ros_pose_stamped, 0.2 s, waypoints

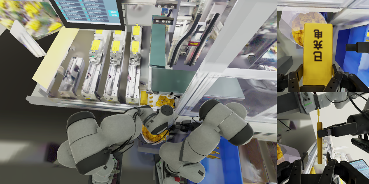R 263 -286 176, 7 99 -10, 22 8 97, 48. L 220 -191 180, -2 -14 -99, -5 -99 14, 69. Camera -86 3 1206, 52 2 -85, 6 -100 2
right_pose: {position: {x: 0.2629, y: -0.2856, z: 0.1760}, orientation: {x: -0.105, y: -0.735, z: -0.669, w: 0.047}}
right_gripper: {position: 0.0482}
left_pose: {position: {x: 0.2203, y: -0.1910, z: 0.1801}, orientation: {x: 0.997, y: -0.026, z: -0.006, w: 0.071}}
left_gripper: {position: 0.0690}

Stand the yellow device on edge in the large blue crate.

right_pose: {position: {x: 0.2646, y: -0.2487, z: 0.1732}, orientation: {x: -0.101, y: -0.735, z: -0.669, w: 0.046}}
right_gripper: {position: 0.0480}
left_gripper: {position: 0.0289}
